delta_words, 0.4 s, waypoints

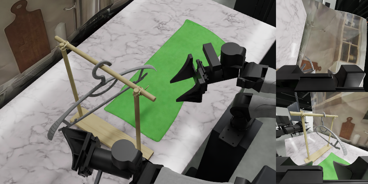R 127 822 633, -97 12 -19, -19 -1 98, 74. L -186 746 431, -96 -3 29, -4 -97 -23, 45. Camera 1021, 0 80 61, 100 0 0

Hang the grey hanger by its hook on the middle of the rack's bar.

R right 0 tipaway 0 close 1 L left 1 near 2 tipright 1 open 1
